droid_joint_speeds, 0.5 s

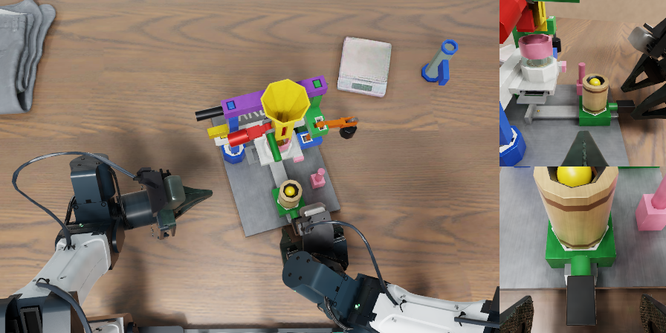R joints 64 78 13 16 34 34, 203 -59 44, 74 22 -63, 28 -96 -1, 67. L joints 5 78 20 11 75 45, 243 111 142, 27 -94 -20, -96 -28 1, 0. Camera 22 38 925, 33 0 -95, 0 -100 0

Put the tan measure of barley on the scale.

[-0.14, -0.02, 0.07, 0.17, -0.01, -0.22, 0.26, 0.00, 0.00, 0.00, 0.00, 0.00, 0.00, 1.00]
